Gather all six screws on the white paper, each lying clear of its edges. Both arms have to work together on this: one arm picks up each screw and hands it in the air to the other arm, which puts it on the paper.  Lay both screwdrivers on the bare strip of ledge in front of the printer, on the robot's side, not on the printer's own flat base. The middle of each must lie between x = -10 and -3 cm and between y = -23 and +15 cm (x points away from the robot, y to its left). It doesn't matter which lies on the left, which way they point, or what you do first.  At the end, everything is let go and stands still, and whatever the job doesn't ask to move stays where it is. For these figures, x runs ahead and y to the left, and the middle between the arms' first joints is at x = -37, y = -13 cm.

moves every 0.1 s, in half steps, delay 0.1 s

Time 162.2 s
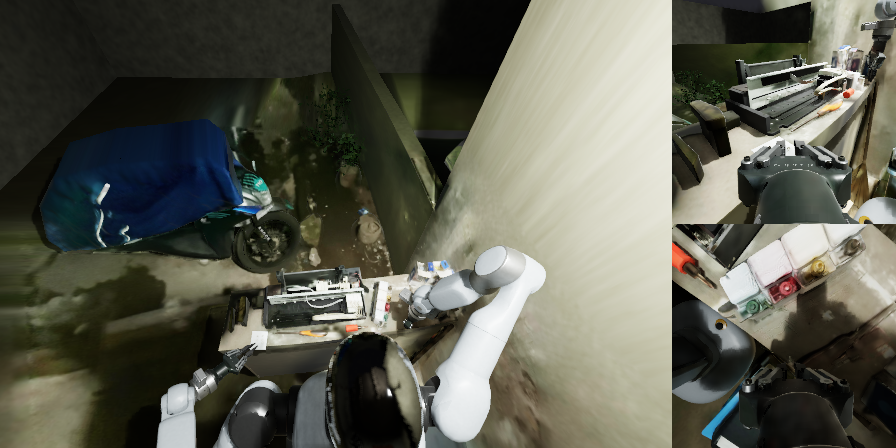C552 R584806343500600500571500571013e610646326 L425799323565534568573500431014e413733199

R500512500
R500510500
R500510500
R500510500
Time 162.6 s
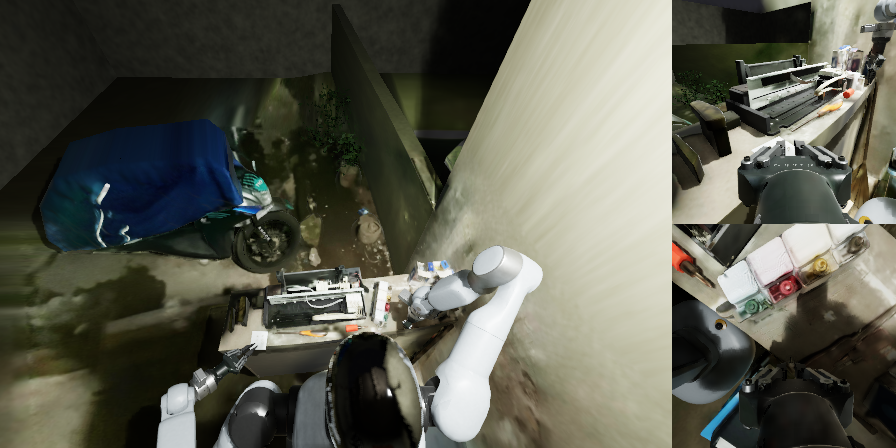C552 R584808343500600500570500571013e610647328 L425798323565534568573500431014e413733199

R500508500
R499508502500500500495
R500508500500500500495
R500506500500500500495
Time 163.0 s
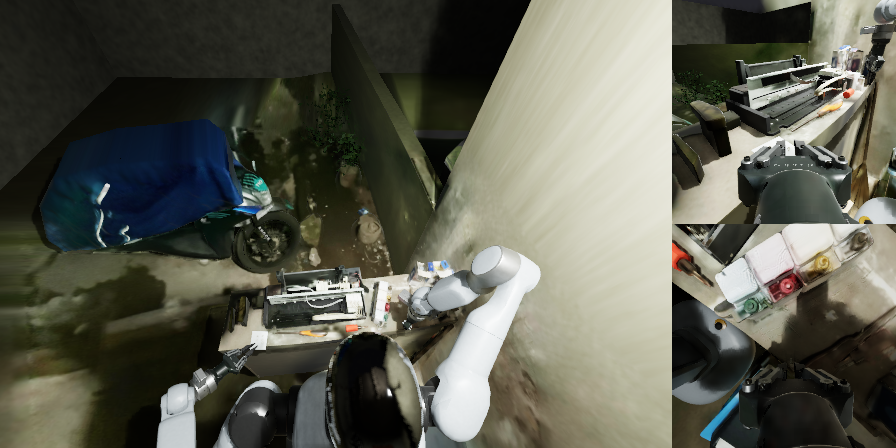C552 R584809343500600500571500571010e610648328 L425798323565534568573500431014e413733199

R500502500500500500495
R499502502500500500495
hold
hold
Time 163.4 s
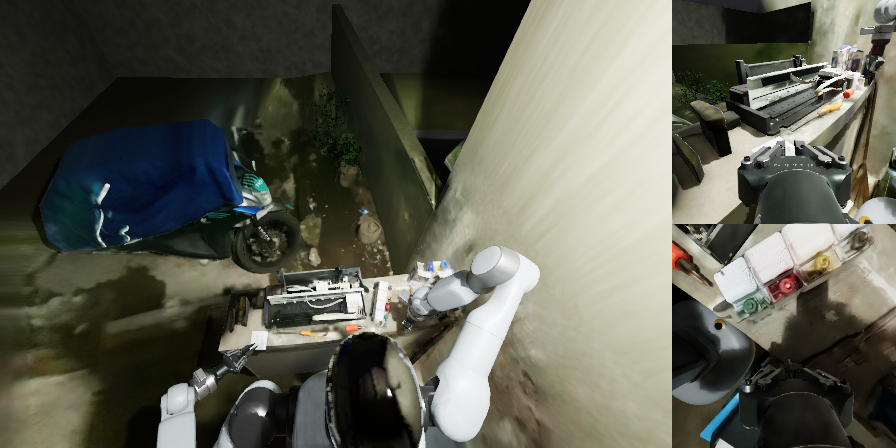C552 R584810343500600500571500571004e610649329 L425798323565534568573500431014e413733199

hold
R501502498500500500507
R501492498
R498484499
R492464500499496502500 L510496503500502500500
R487448501499492502500 L521494506499506502500
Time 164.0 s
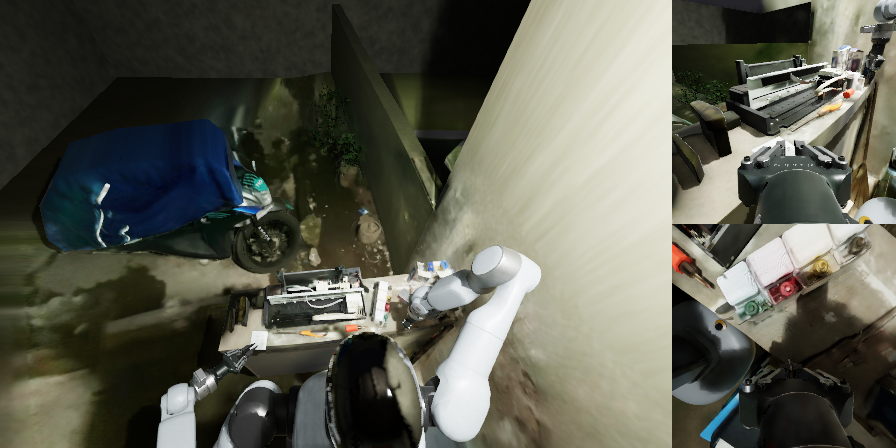C552 R583808344499600500570500571005e610647327 L425798323565534568573500431014e413733199

R481436503499490504500 L545490511499512502500
R474434503499486504500 L563486513497516503500
R471436506501484504500 L572482516499518504500
R465438505500484506500 L576480517499520502500
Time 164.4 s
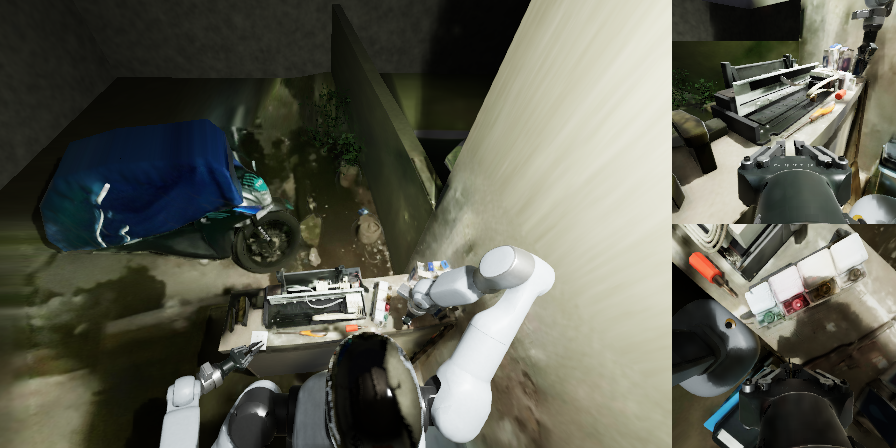C552 R579796344496600499564503577005e608637322 L434796325569536563567500426014e411733201

R455452506502480509500e466458482 L576482517499520502500
R445466510504474509500e457468496 L574480519499518504500
R440482508502470509500 L574480517499518504500
R429490507501468511500 L575480515499520504500
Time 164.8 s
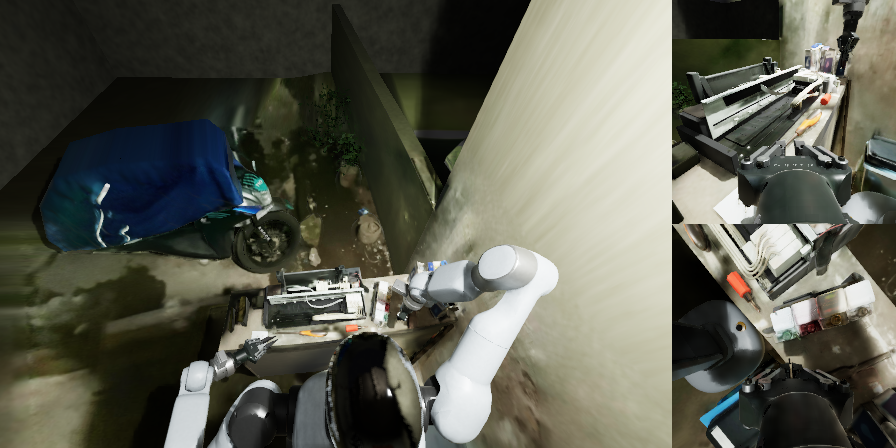C552 R569787345490600499551506586005e603631319 L448793329575539553558500418014e407733205

R426492511503468511500 L572480516499520502500
R426492511503468511500 L572480516501520502500e483520539
R428496507503468511500 L572482516501518504500e484522541
R428498505503470511500 L575480515499518504500
